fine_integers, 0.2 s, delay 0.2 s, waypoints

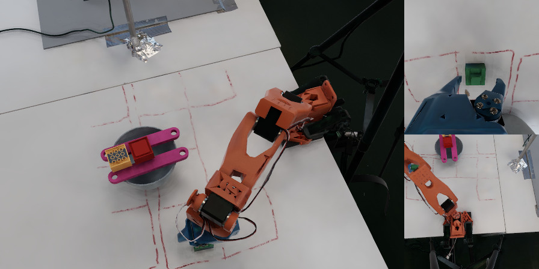R 209 165 30, 1 -4 -100, 99 -12 1, 49. Camera 256 298 659, -13 -44 -89, -96 29 0
20855,16481,2985,23270,20632,-318,4941

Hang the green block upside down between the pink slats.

20914,16673,1985,23270,20632,-318,4962
